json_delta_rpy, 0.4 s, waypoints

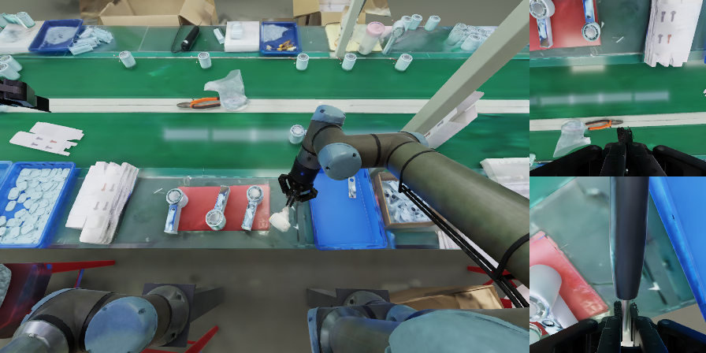R 334 -77 93, -42 21 -88, -46 -89 0, 9. L 379 417 475, 49 -1 -87, 4 100 1, 1. Camera 108 4 760, 43 1 -90, 3 -100 0

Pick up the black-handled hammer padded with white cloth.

{"right": {"position": {"x": 8.3, "y": -5.0, "z": 10.0}, "rotation": {"roll": 0.1, "pitch": -0.1, "yaw": -18.2}, "grip": 0.00}, "left": {"position": {"x": -0.2, "y": 0.0, "z": 0.3}, "grip": 0.00}}
